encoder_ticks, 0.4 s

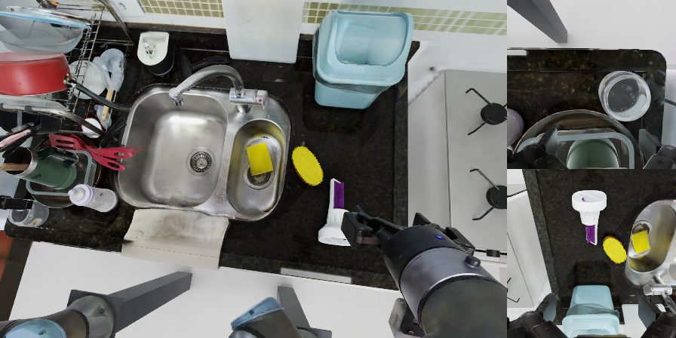R joints 44 -128 111 -95 -72 -40, 364 -368 427, 47 -1 -88, 3 100 0, 88. L joints 105 -104 132 -122 -90 15, 310 524 144, 5 2 -100, 0 100 2, 88. Camera 303 -196 887, 23 9 -97, 13 -99 -6
2548,592,3315,969,1234,1590,88,3239,868,3555,656,1022,2223,88

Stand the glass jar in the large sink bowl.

2548,592,3315,969,1234,1590,88,3286,912,3583,621,1015,2269,88
